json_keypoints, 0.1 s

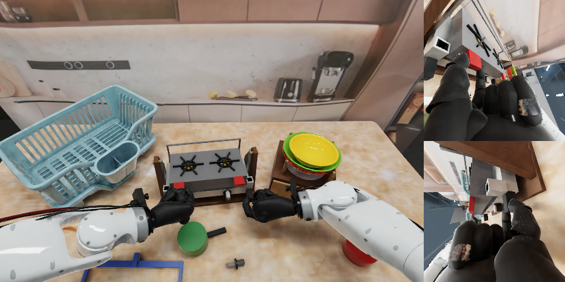R 466 -118 57, 64 35 -69, 32 -93 -18, 14, tips 1 -140 181, -4 -159 181, -10 -140 106, 3 -137 95, 18 -130 87. L 444 91 131, 84 11 -53, 13 -99 0, 27, tips -4 134 182, -3 173 179, -15 141 92, 4 140 85, 17 139 82. Camera 92 -13 692, 70 2 -71, 2 -100 -1
{"right": {"points": [389.6, -160.3, 139.7, 460.6, -102.8, 60.1, 471.3, -134.1, 54.2], "thumb": [1.2, -139.7, 181.1], "index": [-3.6, -159.1, 181.1], "middle": [-9.6, -140.3, 105.7], "ring": [3.1, -137.3, 94.9], "little": [18.3, -130.3, 87.4]}, "left": {"points": [343.9, 77.6, 195.1, 447.5, 67.5, 130.9, 441.4, 114.0, 130.8], "thumb": [-4.1, 134.1, 181.6], "index": [-3.3, 173.4, 178.9], "middle": [-14.6, 140.8, 92.0], "ring": [3.7, 140.2, 85.1], "little": [17.1, 139.1, 81.5]}}

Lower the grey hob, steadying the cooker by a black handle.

{"right": {"points": [389.7, -160.3, 139.6, 462.9, -109.1, 58.8, 469.3, -127.7, 55.3], "thumb": [1.0, -139.9, 181.1]}, "left": {"points": [342.2, 78.4, 186.3, 445.4, 81.8, 124.3, 442.7, 101.6, 124.2], "thumb": [-4.4, 134.5, 181.6], "index": [-3.8, 174.1, 179.2]}}
